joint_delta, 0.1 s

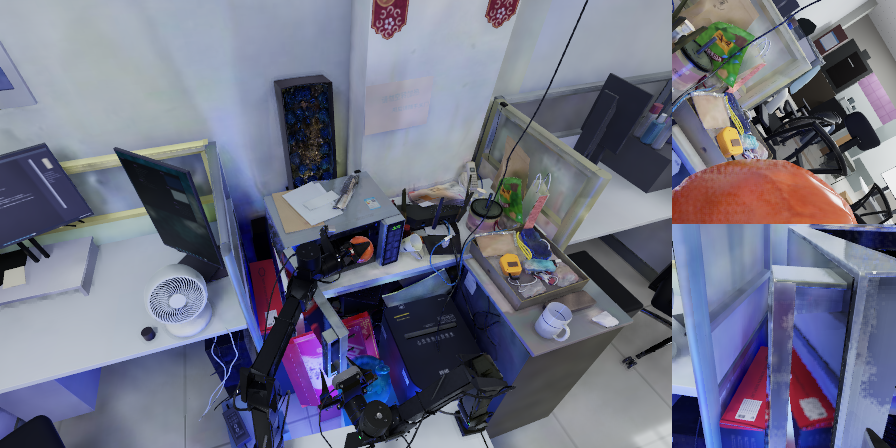R joints 97 98 56 52 80 -13, 138 88 212, 96 27 0, 27 -96 3, 74. L joints -30 100 105 -5 36 -54, 394 -43 382, 38 -92 -2, -51 -23 83, 69. Camera -280 175 1167, 70 -15 -70, -20 -98 0

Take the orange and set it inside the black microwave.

R475285435307407550514 L500500500500500500459
